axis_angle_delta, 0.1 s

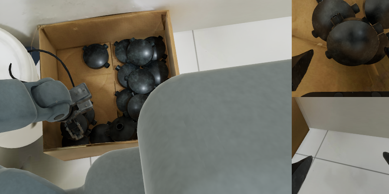R 309 -335 237, 79 21 -57, 26 -97 1, 101. L 272 271 119, 1 2 -100, -93 -36 -2, 100. Camera 36 73 1245, 24 -3 -97, -14 -99 0

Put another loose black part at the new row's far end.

left position: -0.8 0.5 0.2; rotation: 0.32 0.49 -0.81 3.2; gripper: 10.1
